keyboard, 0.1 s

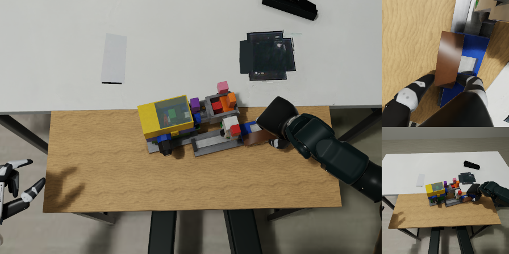R 195 978 278, 3 100 -7, -40 8 91, 27, tips 8 72 188, 24 120 186, 7 87 132, -14 98 127, -34 112 121. L -308 787 148, 84 0 55, -46 -54 70, 36, tips 10 98 185, 0 140 196, 15 94 146, 37 102 140, 57 114 131. Camera 1017, 0 96 29, 100 0 0

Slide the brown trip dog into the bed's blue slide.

R> a1 w3 x27 L> z6
